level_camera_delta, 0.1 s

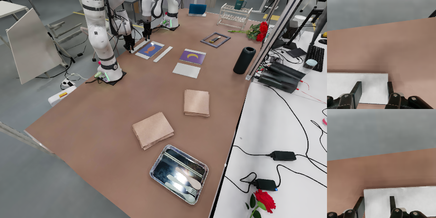R -328 748 1275, 3 100 8, 54 -8 84, 41. L -183 747 1494, -7 99 -7, 55 10 83, 42. Camera 767, -1 80 59, 100 1 0

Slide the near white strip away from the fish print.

R493492525502502497501 L483493505499499500499
